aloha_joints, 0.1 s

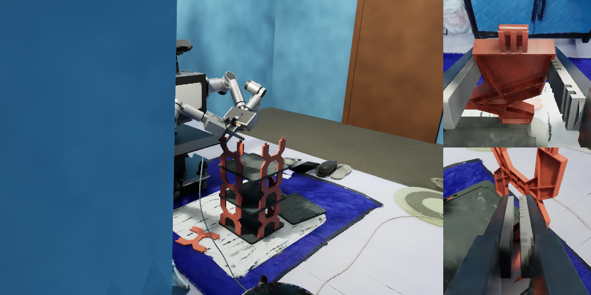R joints 151 -107 -74 -80 23 98 -42, 566 -55 498, 52 70 -49, 80 -60 0, 4. L joints -138 -106 121 -88 -53 91 30, 452 -56 461, -1 -80 -59, -100 1 1, 35. Camera 1500 -998 938, -70 62 -34, 66 75 0
[-2.410, -1.852, 2.108, -1.530, -0.931, 1.594, 0.519, 0.39, 2.631, -1.872, -1.283, -1.398, 0.410, 1.707, -0.738, 0.04]

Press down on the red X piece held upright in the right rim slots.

[-2.410, -1.853, 2.108, -1.531, -0.930, 1.592, 0.517, 0.00, 2.624, -1.870, -1.282, -1.396, 0.415, 1.702, -0.745, 0.04]
